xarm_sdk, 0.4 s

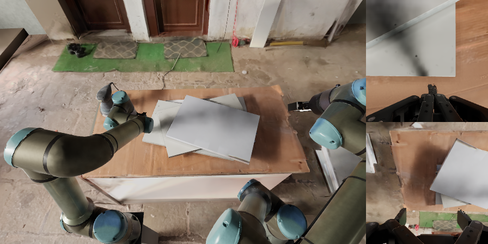R 373 -416 441, 49 -3 -87, 2 100 -2, 88. L 528 325 57, -3 -10 -99, -97 26 0, 0. Camera -90 46 1075, 55 1 -83, -2 -100 -3
right.set_servo_cartesian([373.4, -416.1, 441.1, -178.9, 29.3, 179.2])
right.set_gripper_position(850)
left.set_servo_cartesian([528.5, 324.6, 56.6, -179.9, -6.2, -104.9])
left.set_gripper_position(0)

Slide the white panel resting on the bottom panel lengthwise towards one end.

left.set_servo_cartesian([523.8, 320.5, 36.8, -180.1, -6.2, -105.0])
